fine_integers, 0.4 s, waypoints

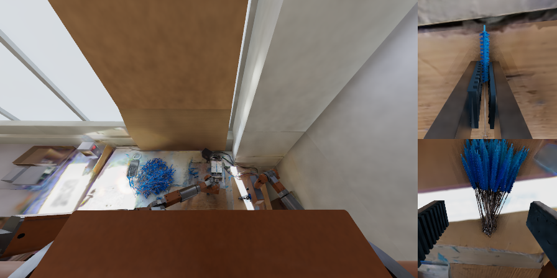R 321 -294 77, 0 0 -100, -100 -10 0, 70. L 352 9 12, 0 0 -100, -14 -99 0, 5. Base. Camera 60 0 985, 66 0 -75, 0 -100 -1
32123,-29447,7715,23248,-21101,21,7027,35187,929,1215,31315,-2211,-72,522,0,0,0

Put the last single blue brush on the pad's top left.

32125,-29444,7710,23256,-21071,5,6995,35644,813,2910,31314,-2154,-12,0,-19,0,5
